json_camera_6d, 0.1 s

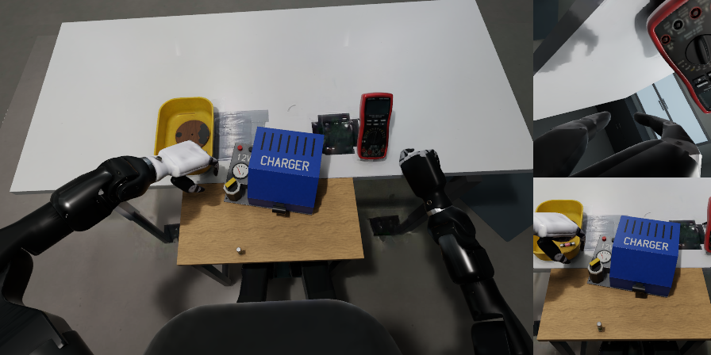R 382 -60 834, 33 -59 74, -78 -61 -13, 23, tips -6 89 168, -6 137 177, -16 96 119, -34 97 119, -51 98 109. L -138 9 780, 26 47 84, 63 -75 22, 39, tips -15 89 171, -15 151 177, 1 103 122, 22 107 121, 38 109 117. Camera 853, -5 -40 -91
{"right": {"position": [0.382, -0.060, 0.834], "rotation": [-0.528, 0.534, 0.660, -0.783, -0.608, -0.134], "gripper": 0.023, "thumb": [-0.006, 0.089, 0.168], "index": [-0.006, 0.137, 0.177], "middle": [-0.016, 0.096, 0.119], "ring": [-0.034, 0.097, 0.119], "little": [-0.051, 0.098, 0.109]}, "left": {"position": [-0.138, 0.009, 0.780], "rotation": [-0.731, -0.476, 0.489, 0.631, -0.745, 0.218], "gripper": 0.039, "thumb": [-0.015, 0.089, 0.171], "index": [-0.015, 0.151, 0.177], "middle": [0.001, 0.103, 0.122], "ring": [0.022, 0.107, 0.121], "little": [0.038, 0.109, 0.117]}}

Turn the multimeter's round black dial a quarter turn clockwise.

{"right": {"position": [0.382, -0.062, 0.832], "rotation": [-0.534, 0.526, 0.662, -0.781, -0.606, -0.148], "gripper": 0.028, "thumb": [-0.006, 0.089, 0.168], "index": [-0.006, 0.137, 0.177], "middle": [-0.016, 0.096, 0.119], "ring": [-0.034, 0.097, 0.119], "little": [-0.051, 0.098, 0.109]}, "left": {"position": [-0.140, 0.007, 0.773], "rotation": [-0.740, -0.469, 0.482, 0.619, -0.755, 0.217], "gripper": 0.046, "thumb": [-0.014, 0.090, 0.170], "index": [-0.015, 0.151, 0.177], "middle": [0.001, 0.103, 0.121], "ring": [0.022, 0.107, 0.121], "little": [0.038, 0.109, 0.117]}}
